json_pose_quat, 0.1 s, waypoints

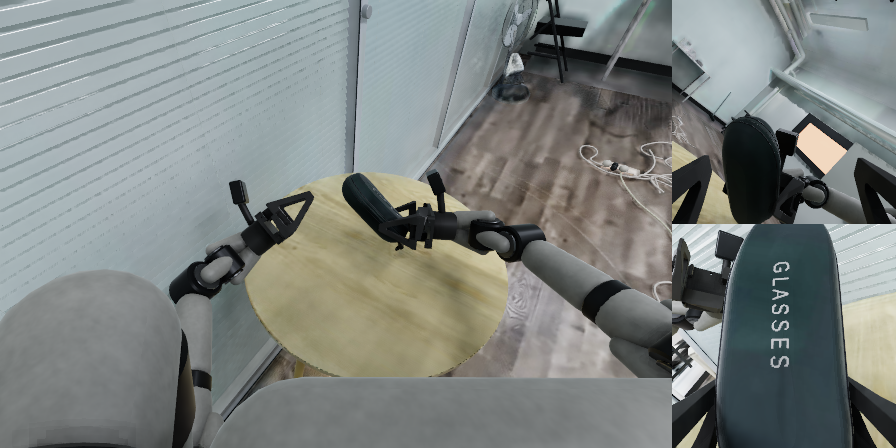R 537 -41 125, 15 99 -7, 88 -16 -45, 71. L 529 115 194, 48 -77 41, -71 -8 70, 89. Base. Camera 62 59 610, 70 0 -72, 0 -100 0
{"right": {"position": [0.537, -0.041, 0.125], "rotation": [0.552, -0.649, -0.335, -0.402], "gripper": 0.071}, "left": {"position": [0.529, 0.115, 0.194], "rotation": [0.677, 0.543, -0.039, 0.495], "gripper": 0.089}, "base": [0.000, 0.000, 0.000]}

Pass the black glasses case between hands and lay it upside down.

{"right": {"position": [0.530, -0.010, 0.156], "rotation": [0.673, -0.578, -0.171, -0.430], "gripper": 0.064}, "left": {"rotation": [0.673, 0.544, -0.038, 0.499]}}
